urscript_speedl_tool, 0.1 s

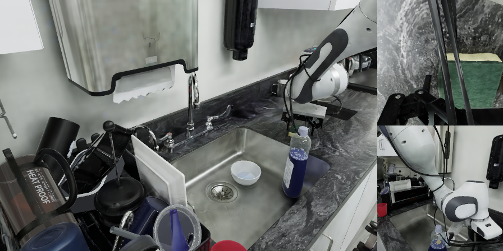R 445 511 897, 10 99 14, -86 1 52, 88. Camera 668, -1 47 88, 100 2 0

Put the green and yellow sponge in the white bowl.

speedl(in_tool([-0.002, 0.002, 0.005, 0.00, 0.00, 0.00]), a=5)
rq_move(116)
